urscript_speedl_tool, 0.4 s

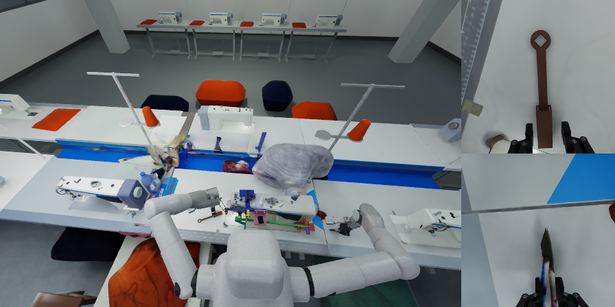R 696 1173 327, 0 100 0, 15 0 99, 15. L -126 1142 438, -5 100 -2, -33 1 94, 34. Camera 1210, 0 77 64, 100 1 0

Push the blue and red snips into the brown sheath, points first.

speedl(in_tool([-0.124, 0.013, -0.039, -0.18, -0.17, 0.70]), a=5) # right
rq_move(223) # right
speedl(in_tool([0.000, 0.000, 0.000, 0.00, 0.00, 0.00]), a=5) # left
rq_move(129) # left
